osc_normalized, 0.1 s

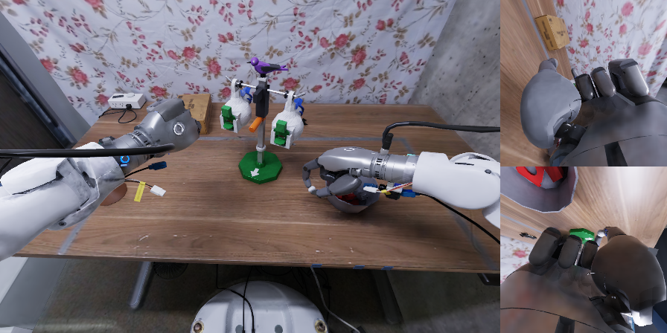R 445 -118 101, -2 41 -91, -94 -32 -12, 10, tips -36 -151 231, -36 -169 231, -13 -138 139, 5 -143 129, 24 -148 124. L 533 205 219, 80 39 -45, 58 -69 44, 36, tips -59 145 226, -57 189 226, -25 148 130, -6 152 122, 13 163 111. Camera 111 24 538, 69 1 -73, 0 -100 -1

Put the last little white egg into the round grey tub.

[0.070, -0.136, -0.006, -0.019, -0.017, 0.004, 0.97, 0.000, 0.000, 0.000, 0.000, 0.000, 0.000, 0.000, 0.000, 0.000, 0.000, 0.000, 0.000, 0.000, 0.000, 0.000, -0.031, 0.121, -0.096, 0.115, 0.003, 0.115, 0.20, 0.000, 0.000, 0.000, 0.000, 0.000, 0.000, 0.000, 0.000, 0.000, 0.000, 0.000, 0.000, 0.000, 0.000, 0.000]
